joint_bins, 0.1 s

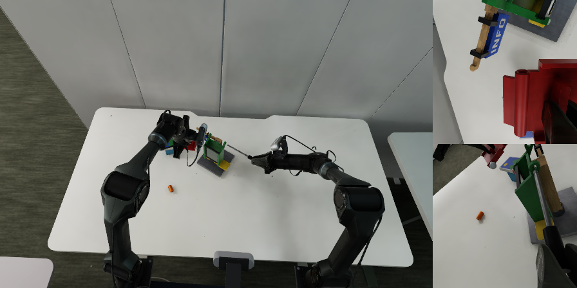R joints 2 112 -62 82 59 -99, 391 -105 180, 23 87 -44, 76 -45 -48, 14. L joints -17 114 -94 0 55 82, 455 171 188, 31 -9 -94, -93 17 -33, 7. Camera -80 48 1042, 53 0 -85, 4 -100 3

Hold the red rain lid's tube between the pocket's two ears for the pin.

128 128 128 128 128 128 0 124 129 122 128 130 132 0
